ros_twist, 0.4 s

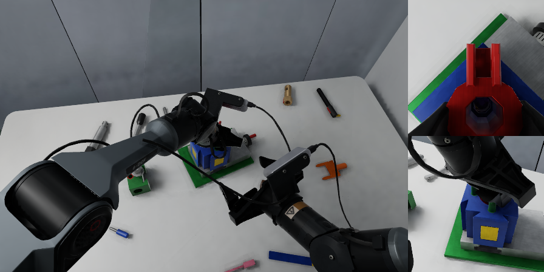R 251 -68 182, 82 39 -42, 44 -90 1, 99. L 393 -22 120, 40 -21 -89, -46 -89 0, 48. Camera 10 48 710, 55 -8 -83, -14 -99 0

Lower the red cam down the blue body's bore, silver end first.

right_twist: {linear: {x: 0.000, y: 0.000, z: 0.000}, angular: {x: 0.00, y: 0.00, z: 0.00}}
right_gripper: {position: 0.100}
left_twist: {linear: {x: -0.002, y: -0.002, z: 0.003}, angular: {x: 0.02, y: 0.01, z: 0.00}}
left_gripper: {position: 0.009}
